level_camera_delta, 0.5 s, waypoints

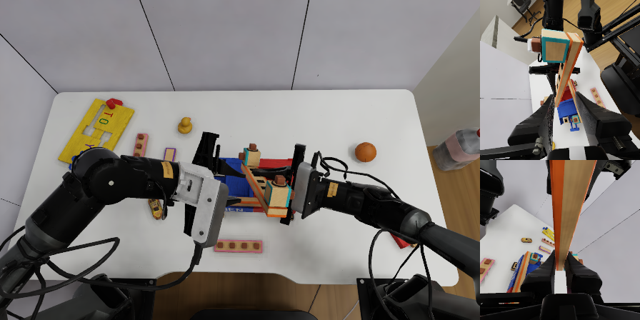R 16 587 217, -94 13 32, 16 -64 75, 15. L -27 507 170, 71 69 14, -20 40 -89, 39. Camera 854, -3 92 40, 100 4 0

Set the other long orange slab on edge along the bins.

R497512493477504505485 L501499501503499500499
